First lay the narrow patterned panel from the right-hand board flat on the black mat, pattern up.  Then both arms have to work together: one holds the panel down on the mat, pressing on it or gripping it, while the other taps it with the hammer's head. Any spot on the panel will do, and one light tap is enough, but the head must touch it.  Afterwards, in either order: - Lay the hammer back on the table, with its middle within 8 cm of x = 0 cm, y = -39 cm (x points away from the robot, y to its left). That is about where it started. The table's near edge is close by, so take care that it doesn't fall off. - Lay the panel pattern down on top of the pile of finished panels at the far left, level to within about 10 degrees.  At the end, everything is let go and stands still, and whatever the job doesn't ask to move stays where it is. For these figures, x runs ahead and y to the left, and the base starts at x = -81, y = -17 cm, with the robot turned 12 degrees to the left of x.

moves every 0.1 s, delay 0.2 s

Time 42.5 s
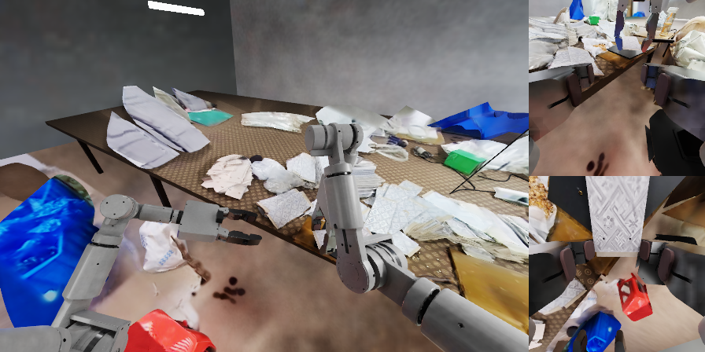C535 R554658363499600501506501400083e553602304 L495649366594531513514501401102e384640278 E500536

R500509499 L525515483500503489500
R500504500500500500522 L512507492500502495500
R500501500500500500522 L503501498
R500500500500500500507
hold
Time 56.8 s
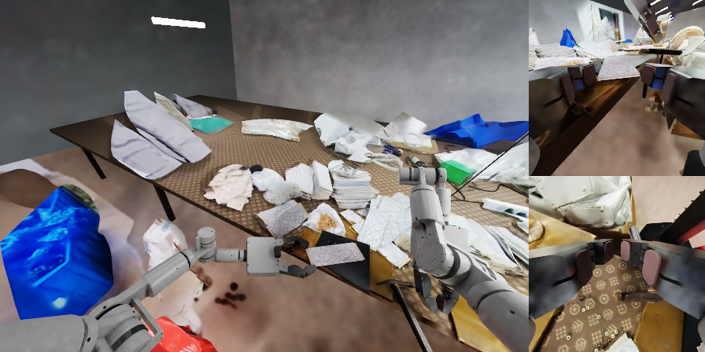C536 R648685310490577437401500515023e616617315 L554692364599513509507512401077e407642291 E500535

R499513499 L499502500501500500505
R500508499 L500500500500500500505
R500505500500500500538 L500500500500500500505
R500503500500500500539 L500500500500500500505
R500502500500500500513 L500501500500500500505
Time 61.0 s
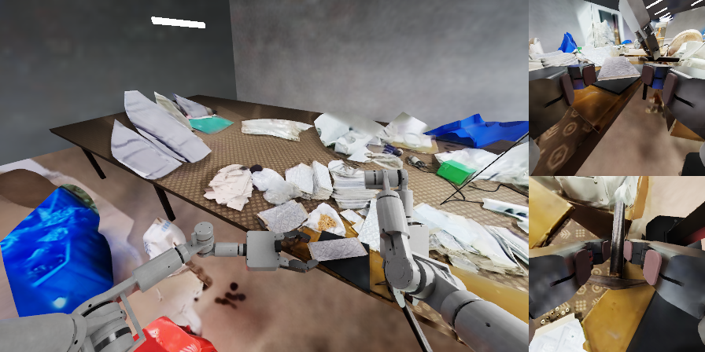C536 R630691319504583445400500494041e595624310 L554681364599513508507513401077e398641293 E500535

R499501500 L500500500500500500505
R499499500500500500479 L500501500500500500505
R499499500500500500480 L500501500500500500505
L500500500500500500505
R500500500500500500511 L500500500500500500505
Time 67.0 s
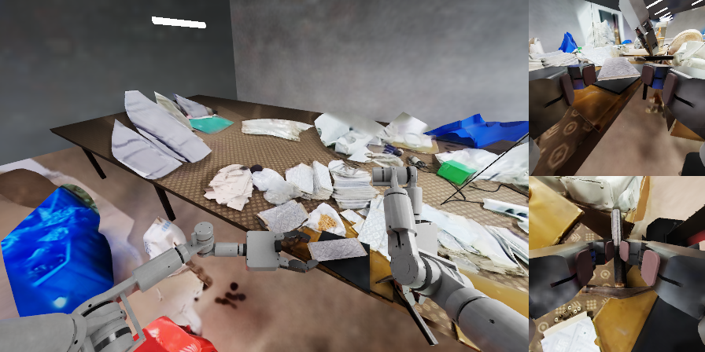C536 R635687319503583445400499493021e600622311 L554682364599513508507513401077e398641293 E500536

L500501500500500500505
L500500500500500500505
L500500500500500500505
L500501500500500500505
L500501500500500500505
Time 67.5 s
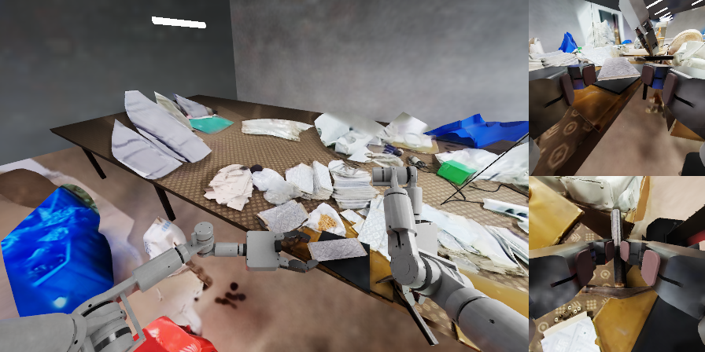C536 R635687319503583445400499493023e600622311 L554682364599513508507513401077e398641293 E500536

L500500500500500500505
L500500500500500500505
L500501500500500500505
L500501500500500500505
L500500500500500500505
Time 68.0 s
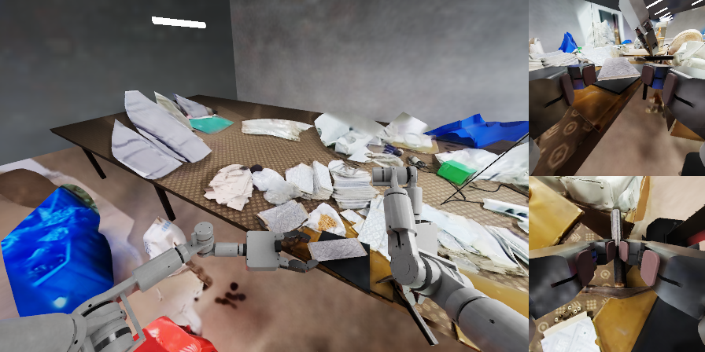C536 R635687319503583445400499493022e600622311 L554682364599513508507513401077e398641293 E500536

L500500500500500500505
L500500500500500500505
L500500500500500500505
L500501500500500500505
L500500500500500500505
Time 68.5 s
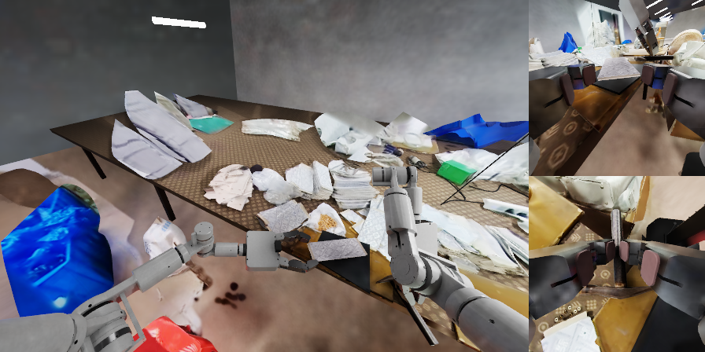C536 R635687319503583445400499493023e600622311 L554682364599513508507513401077e398641293 E500536

L500500500500500500505
L500501500500500500505
L500501500500500500505
L500500500500500500505
L500500500500500500505
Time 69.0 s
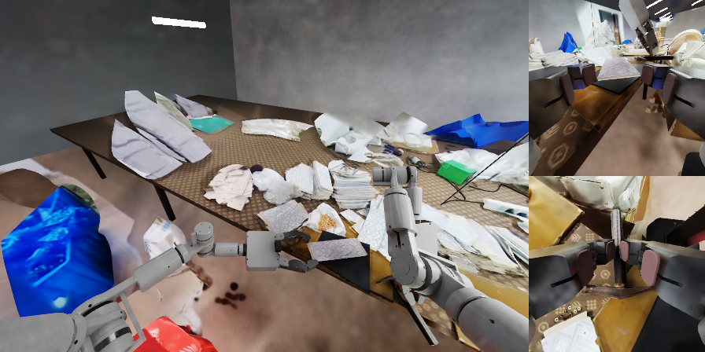C536 R635687319503583445400499493022e600622311 L554682364599513508507513401077e398641293 E500536

L500501500500500500505
L500501500500500500505
L500500500500500500505
L500500500500500500505
L500500500500500500505
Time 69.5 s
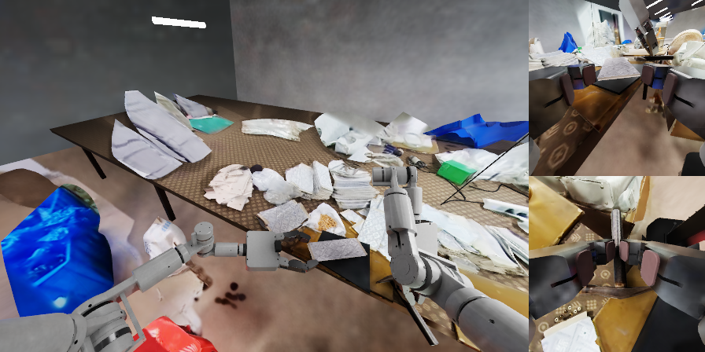C536 R635687319503583445400499493023e600622311 L554682364599513508507513401077e398641293 E500536

L500501500500500500505
L500501500500500500505
L500500500500500500505
L500500500500500500505
L500501500500500500505
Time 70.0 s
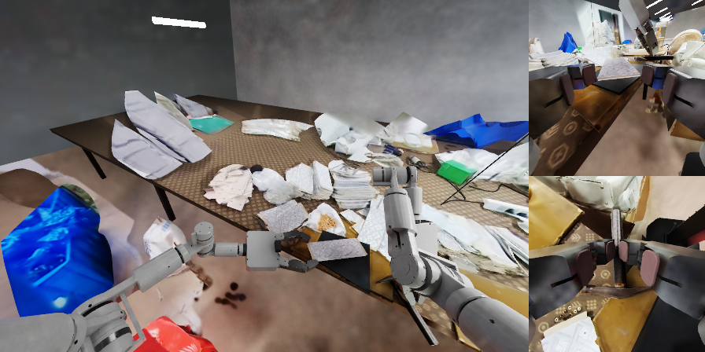C536 R635687319503583445400499493023e600622311 L554682364599513508507513401077e398641293 E500536

L500500500500500500505
L500500500500500500505
L500501500500500500505
L500500500500500500505
L500500500500500500505
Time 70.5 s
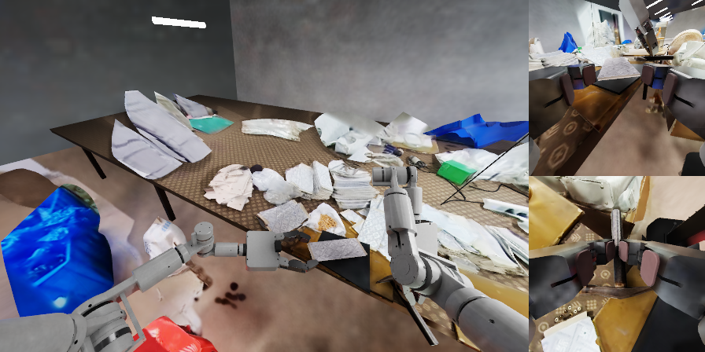C536 R635687319503583445400499493022e600622311 L554682364599513508507513401077e398641293 E500536

L500501500500500500505
L500501500500500500505
L500500500500500500505
L500500500500500500505
L500501500500500500505
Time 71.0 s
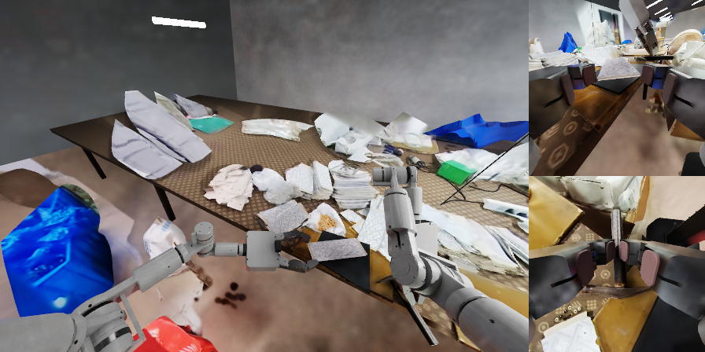C536 R635687319503583445400499493022e600622311 L554682364599513508507513401077e398641293 E500536

L500501500500500500505
L500500500500500500505
L500500500500500500505
L500500500500500500505
L500500500500500500505
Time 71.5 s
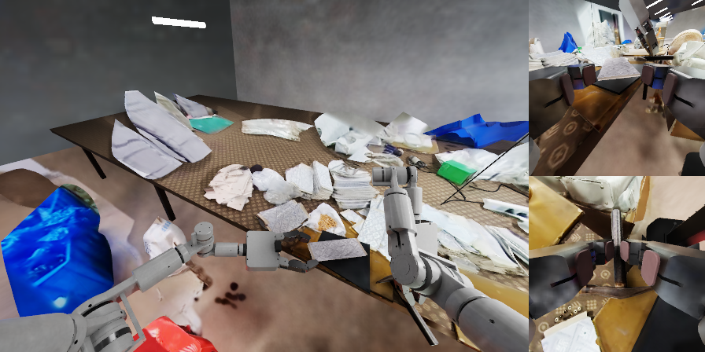C536 R635687319503583445400499493021e600622311 L554682364599513508507513401077e398641293 E500536

L500501500500500500505
L500501500500500500505
L500500500500500500505
L500500500500500500505
L500501500500500500505
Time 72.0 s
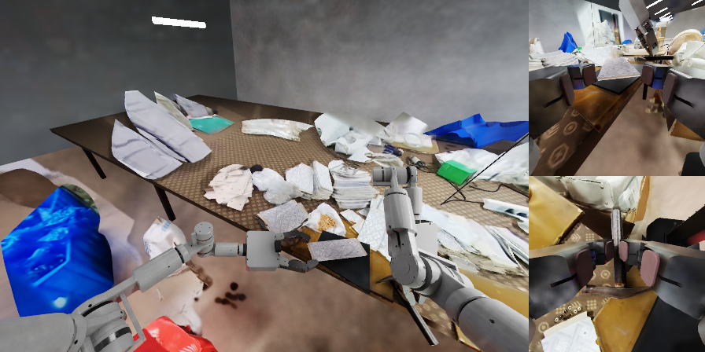C536 R635687319503583445400499493023e600622311 L554682364599513508507513401077e398641293 E500536

L500500500500500500505
L500500500500500500505
L500501500500500500505
L500501500500500500505
L500500500500500500505
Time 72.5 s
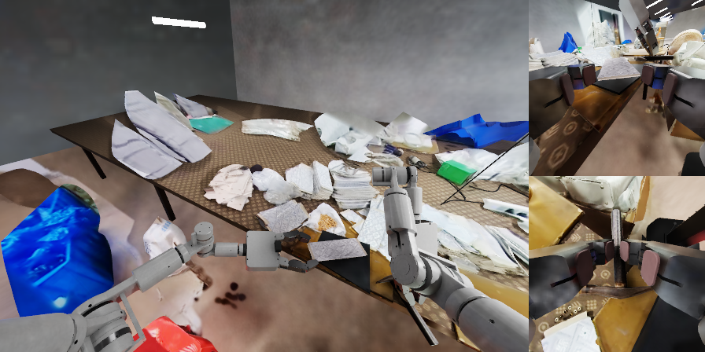C536 R635687319503583445400499493022e600622311 L554682364599513508507513401077e398641293 E500536

L500500500500500500505
L500501500500500500505
L500501500500500500505
L500500500500500500505
L500500500500500500505
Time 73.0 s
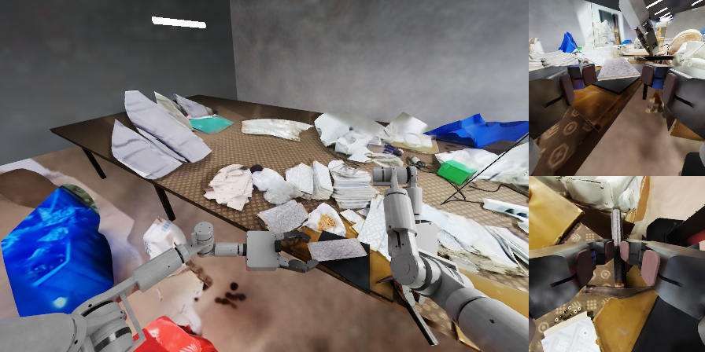C536 R635687319503583445400499493023e600622311 L554682364599513508507513401077e398641293 E500536

L500500500500500500505
L500500500500500500505
L500501500500500500505
L500501500500500500505
L500500500500500500505
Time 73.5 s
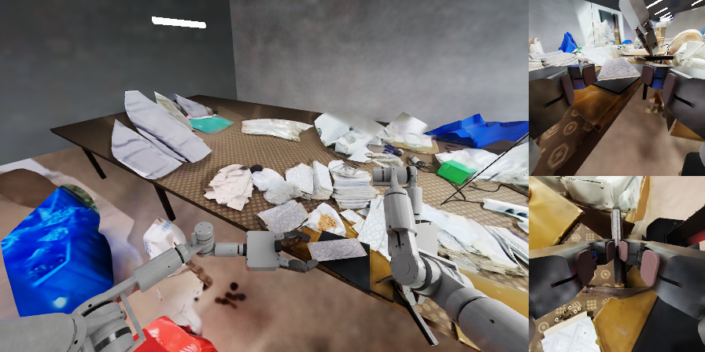C536 R635687319503583445400499493022e600622311 L554682364599513508507513401077e398641293 E500536

L500500500500500500505
L500500500500500500505
L500501500500500500505
L500501500500500500505
L500500500500500500505
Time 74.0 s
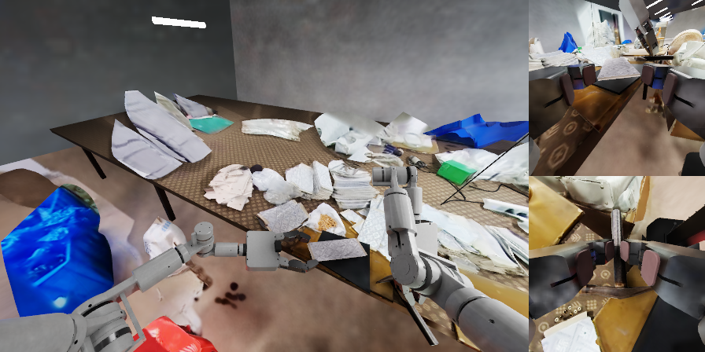C536 R635687319503583445400499493021e600622311 L554682364599513508507513401077e398641293 E500536

L500500500500500500505
L500500500500500500505
L500501500500500500505
L500501500500500500505
L500500500500500500505
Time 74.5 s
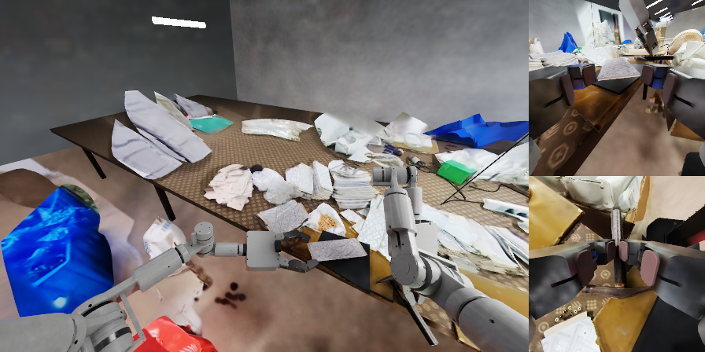C536 R635687319503583445400499493022e600622311 L554682364599513508507513401077e398641293 E500536

L500500500500500500505
L500500500500500500505
L500501500500500500505
L500501500500500500505
L500500500500500500505
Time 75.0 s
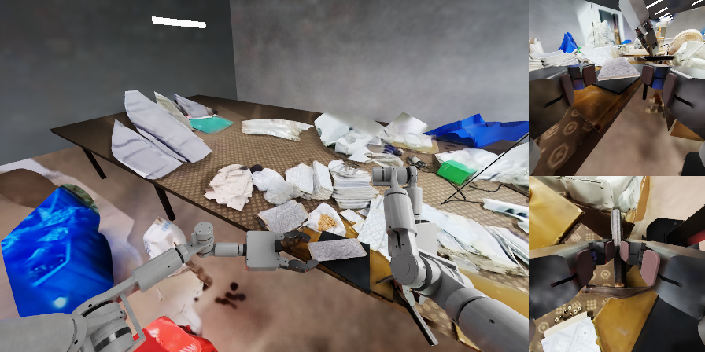C536 R635687319503583445400499493022e600622311 L554682364599513508507513401077e398641293 E500536

L500500500500500500505
L500500500500500500505
L500500500500500500505
L500501500500500500505
L500501500500500500505
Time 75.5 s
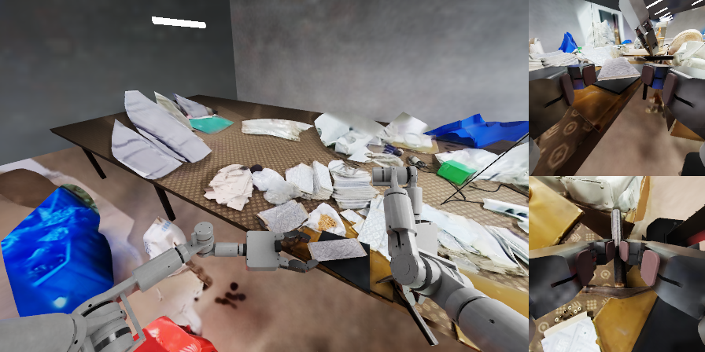C536 R635687319503583445400499493022e600622311 L554682364599513508507513401077e398641293 E500536

L500500500500500500505
L500500500500500500505
L500501500500500500505
L500501500500500500505
L500500500500500500505
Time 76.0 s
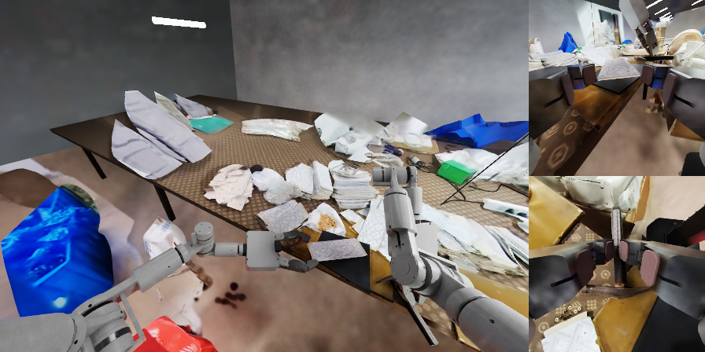C536 R635687319503583445400499493021e600622311 L554682364599513508507513401077e398641293 E500536

L500500500500500500505
L500501500500500500505
L500500500500500500505
L500500500500500500505
L500501500500500500505
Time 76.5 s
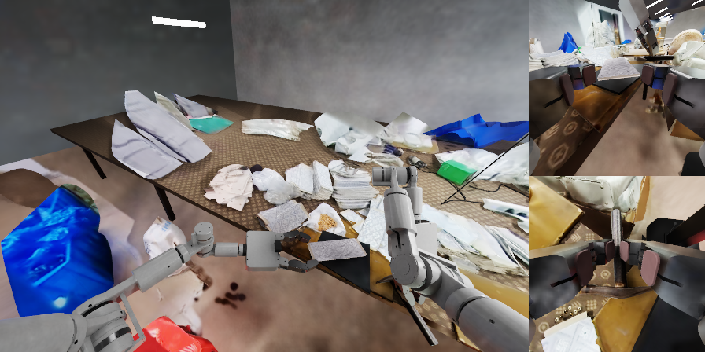C536 R635687319503583445400499493023e600622311 L554682364599513508507513401077e398641293 E500536

L500500500500500500505
L500500500500500500505
L500501500500500500505
L500500500500500500505
R500495500500500500520 L492489500494498497505
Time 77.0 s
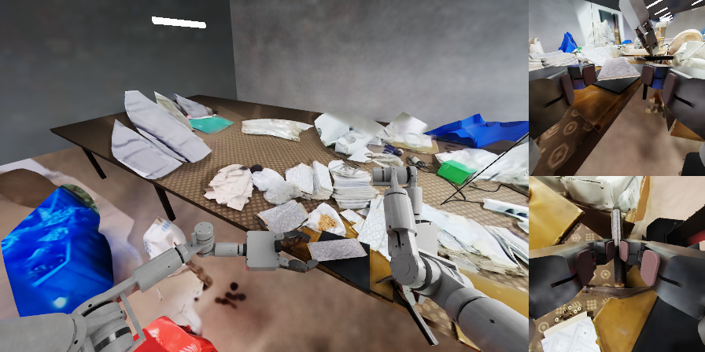C536 R635687319503583445400499493021e600622312 L554682364599513508507513401077e397641293 E500536

R500490500500500500518 L483477500488496494505
R500490500500500500526 L471468504480494490505
R500491500500500500519 L463461507475492487505
R500494500500500500506 L457469515473491487505
R501497501 L456478520473490487505
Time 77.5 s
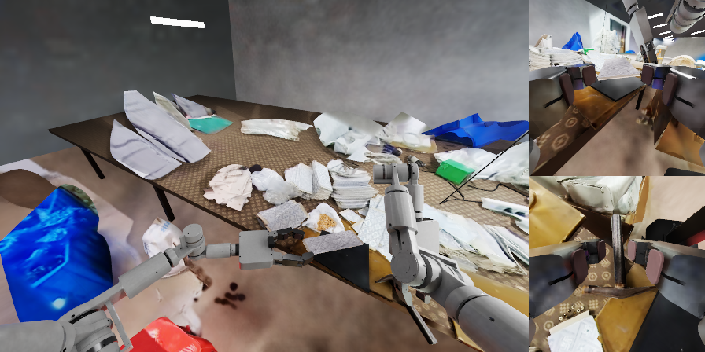C536 R635684319503583444400499493058e600621312 L546670365599504514514488402077e389644288 E500536

R500499501500500500505 L456484527473489487505e481512470
L455490529472489487505e483510471
L455490531472489487505
L455491531472489488505
L456490530473489488505
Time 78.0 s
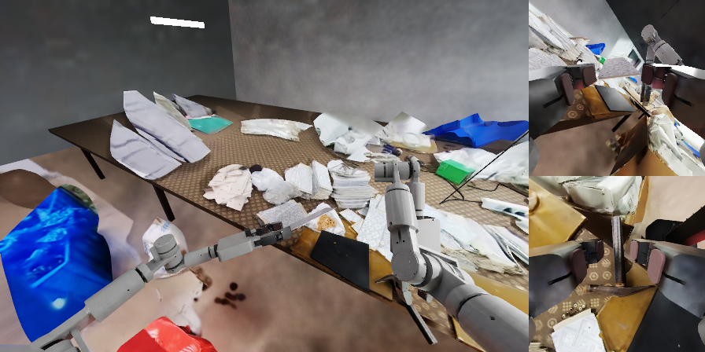C536 R635682319503583445400499493061e600621313 L520658379593490537521433429077e375648274 E500536

L456490529473490487505
L457492531473490486505
Re495499500 L458494533473491485505e480494492
Re494499500 L459496534474492483505e488496495
L459496536476491482505
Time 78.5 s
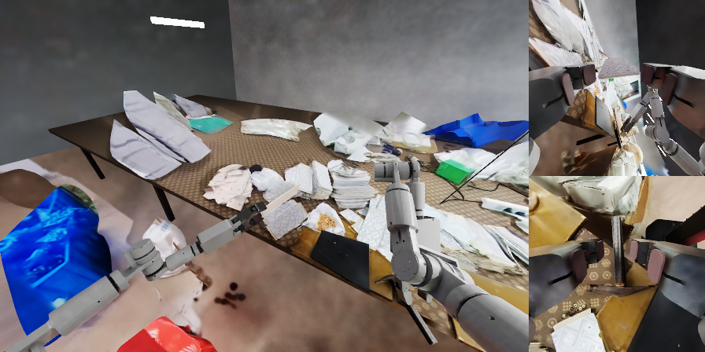C536 R636682319503583444400500494061e600620313 L497653396581492558507403477077e362646268 E500536

L461499538476492480505
L462502539477493479505
L464504541478493478505
L465504543479493477505
L466506543480493475505
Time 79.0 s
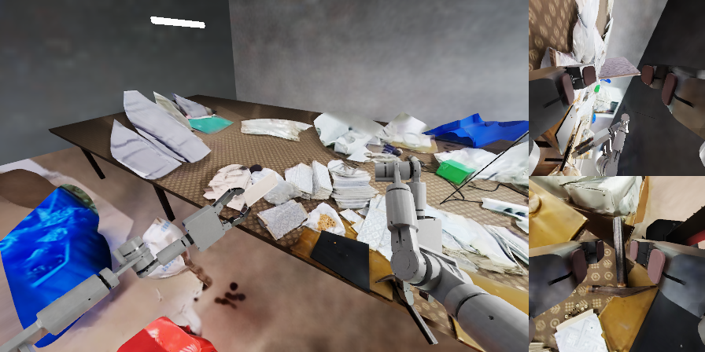C536 R636682319503583444400499494060e599620313 L476653416568492573469407519077e361645268 E500536

L467507543481493475505e526510505
L468508544482493475505e528509506
L468507544482493474505
L468508544481493474505
L468507544482493475505
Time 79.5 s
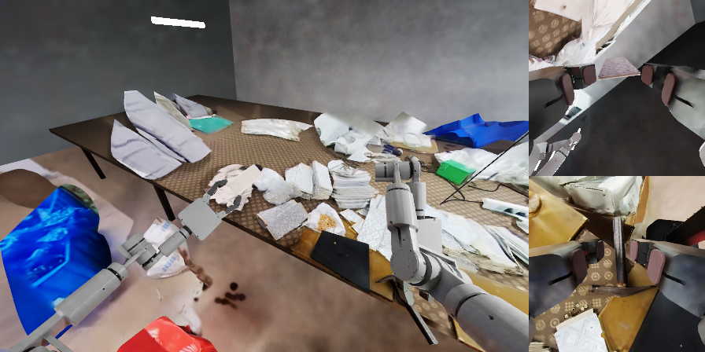C536 R636682319503583444400499494061e599620313 L458657439554491584428444540077e369646273 E500536

L469508544482493475505e515495520
L470508543482493475505e513492522
L478513538488495482505
L485521533493497489505
L492524524496499495505
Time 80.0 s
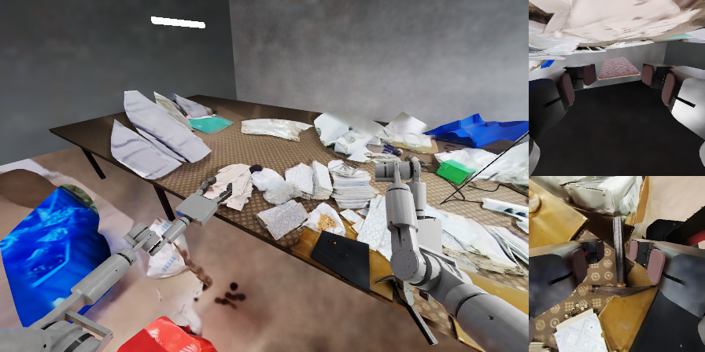C536 R636682319503583444400499494061e599620313 L443662459541497591409491541077e375643283 E500536

L497522518499500499505
L499519511500500500505e530492518
L500516507500499499505e526492515
L500510504500499499505
L500506502500500499505
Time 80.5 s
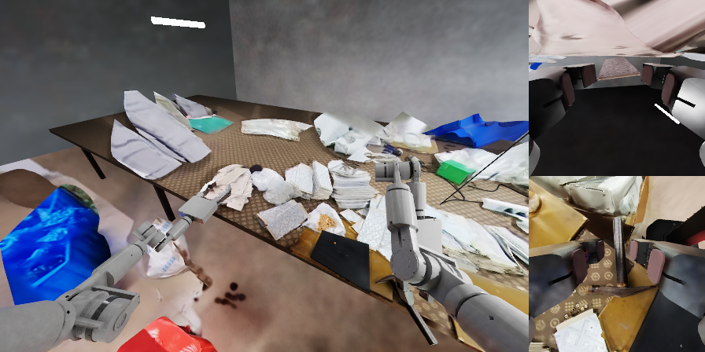C536 R636682319503583444400499494061e599620313 L440675468540499592408499540077e386637296 E500536

L500503500500500500533
L500501501499500500533
L501500500500500500510
hold
hold
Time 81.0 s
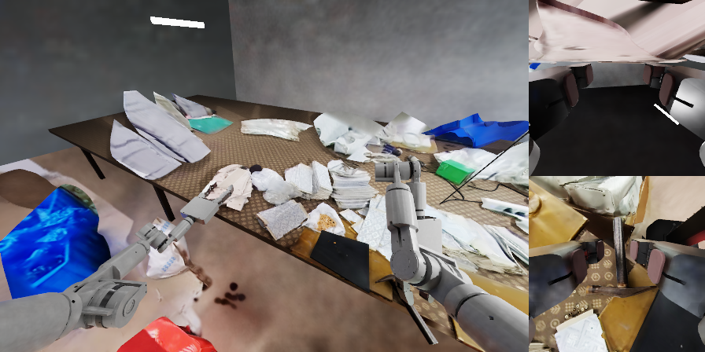C536 R636682319503583444400499494061e599620313 L440676469540499592408499540102e389634299 E500535

hold
hold
hold
hold
hold
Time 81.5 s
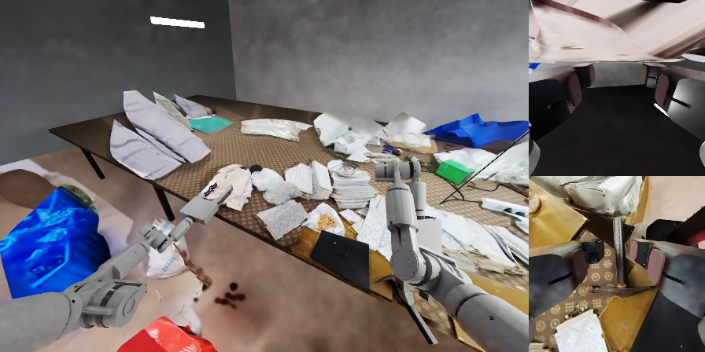C536 R636682319503583444400499494061e599620313 L440676469539499592408499539101e389634299 E500535

hold
hold
hold
hold
hold
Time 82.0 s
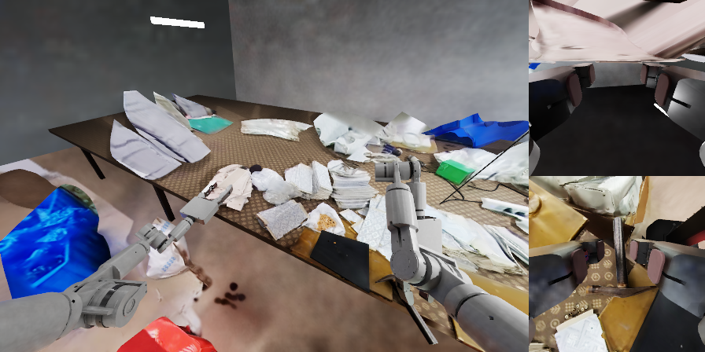C536 R636682319503583444400499494061e599620313 L440676469539499592408499539101e389634299 E500535

hold
hold
hold
hold
hold
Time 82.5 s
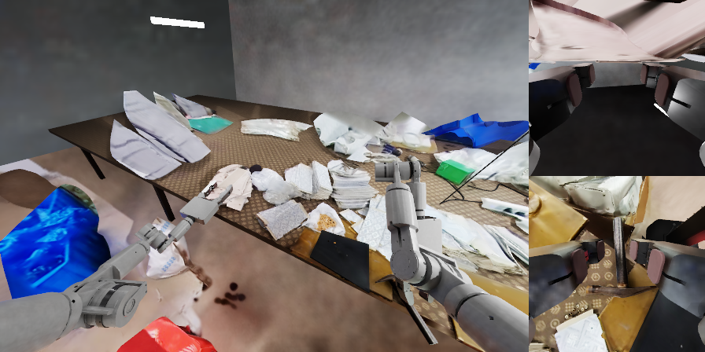C536 R636682319503583444400499494061e599620313 L440676469539499592408499539101e389634299 E500536

hold
hold
hold
hold
hold
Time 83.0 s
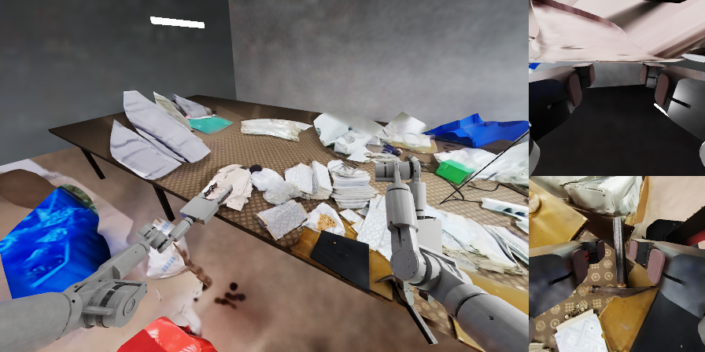C536 R636682319503583444400499494061e599620313 L440676469539499592408499539101e389634299 E500536

hold
hold
hold
hold
hold
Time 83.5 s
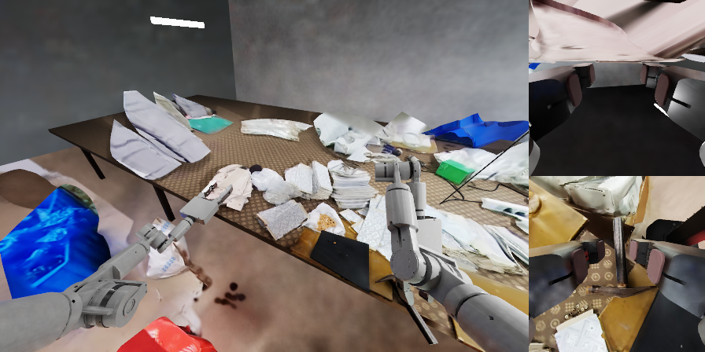C536 R636682319503583444400499494060e599620313 L440676469539499592408499539101e389634299 E500536

hold
hold
hold
hold
hold
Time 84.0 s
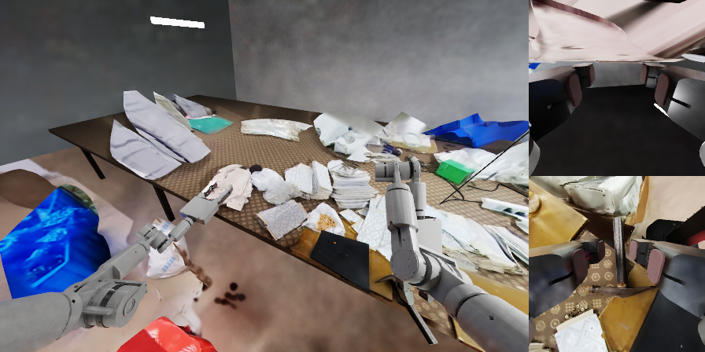C536 R636682319503583444400499494060e599620313 L440676469539499592408499539101e389634299 E500536

hold
hold
hold
hold
hold
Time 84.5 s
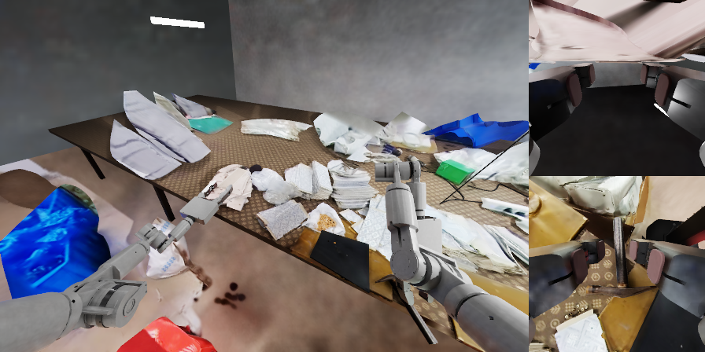C536 R636682319503583444400499494062e599620313 L440676469539499592408499539101e389634299 E500536

hold
hold
hold
hold
hold
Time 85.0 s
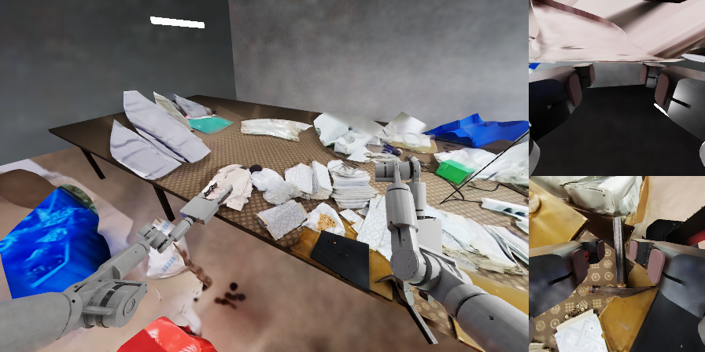C536 R636682319503583444400499494061e599620313 L440676469539499592408499539101e389634299 E500536

hold
hold
hold
hold
hold
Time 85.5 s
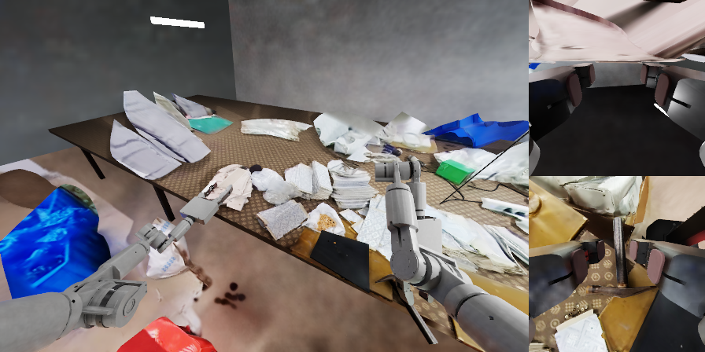C536 R636682319503583444400499494062e599620313 L440676469539499592408499539101e389634299 E500536

hold
hold
hold
hold
L498501497
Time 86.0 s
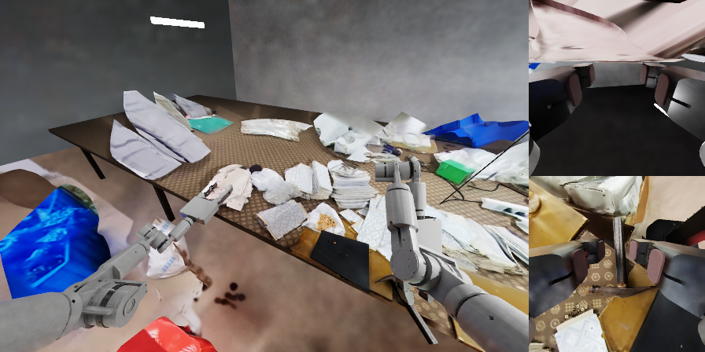C536 R636682319503583444400499494060e599620313 L440676469539499592408499539101e389635298 E500536

L497501493
L496501489
L494502486
L490500474
L485499464
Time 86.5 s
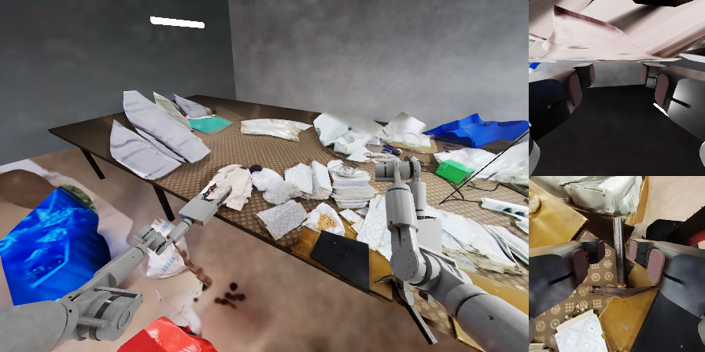C536 R636682319503583444400499494060e599620313 L438675466539498592408500539101e385639292 E500536

L483491458
L482480457
L488481465e470508461
L492488475e481504472
L495493488
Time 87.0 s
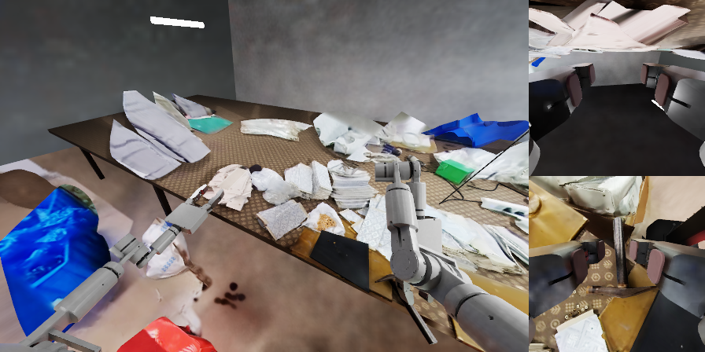C536 R636682319503583444400499494060e599620313 L430668449539498592408500539101e370647272 E500536

L498499496
hold
hold
hold
hold
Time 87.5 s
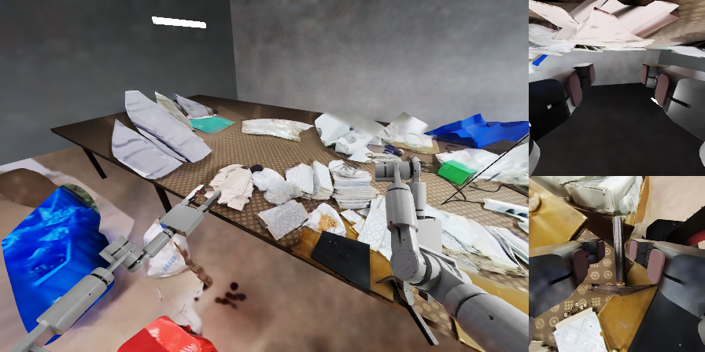C536 R636682319503583444400499494062e599620313 L429665444539498592408499539101e366648266 E500536

hold
hold
hold
hold
hold
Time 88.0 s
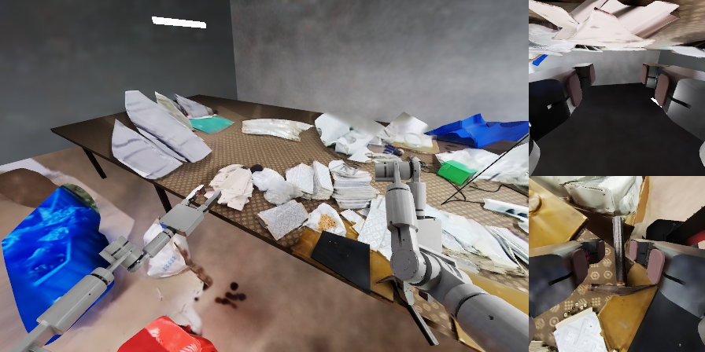C536 R636682319503583444400499494062e599620313 L429665444539498592408499539101e366648266 E500536

hold
hold
hold
hold
hold
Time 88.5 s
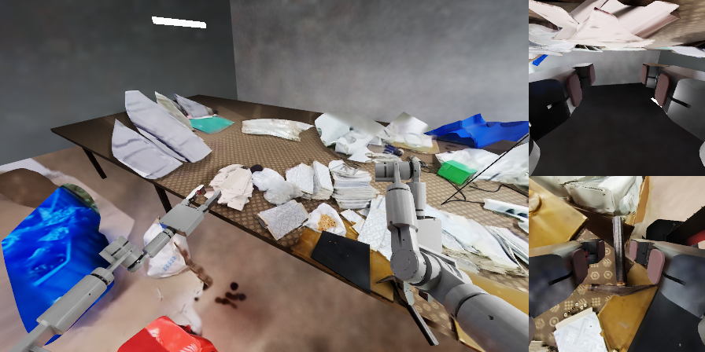C536 R636682319503583444400499494060e599620313 L429665444539498592408499539101e366648266 E500536

hold
hold
hold
hold
hold
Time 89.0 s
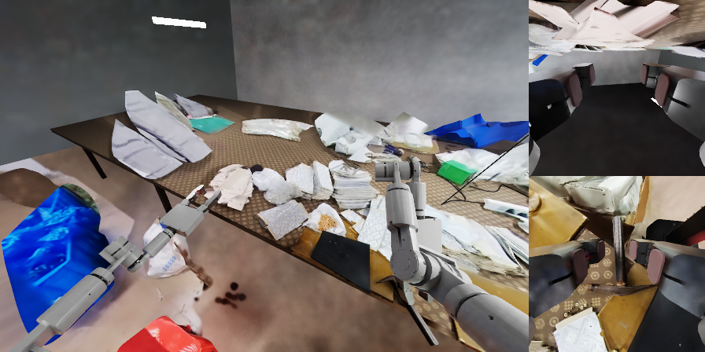C536 R636682319503583444400499494062e599620313 L429665444539498592408499539101e366648266 E500536

hold
hold
hold
hold
hold
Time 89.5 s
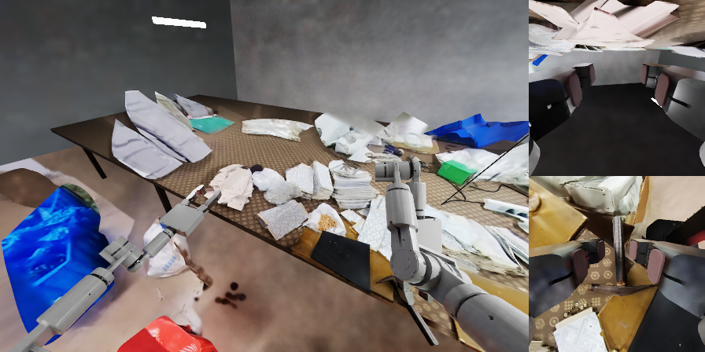C536 R636682319503583444400499494062e599620313 L429665444539498592408499539101e366648266 E500536

hold
hold
hold
hold
hold
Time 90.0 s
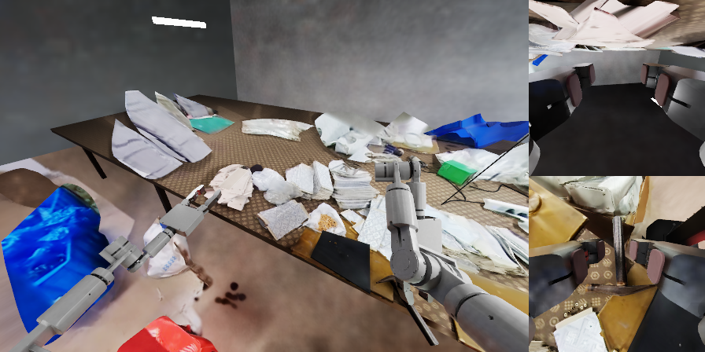C536 R636682319503583444400499494060e599620313 L429665444539498592408499539101e366648266 E500536

hold
hold
hold
hold
hold
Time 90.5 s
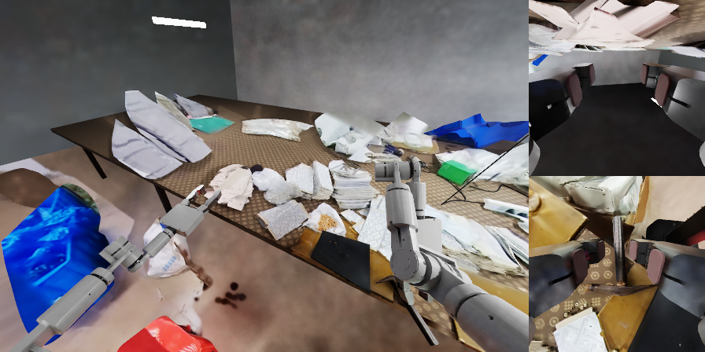C536 R636682319503583444400499494062e599620313 L429665444539498592408499539101e366648266 E500536

hold
hold
hold
hold
hold
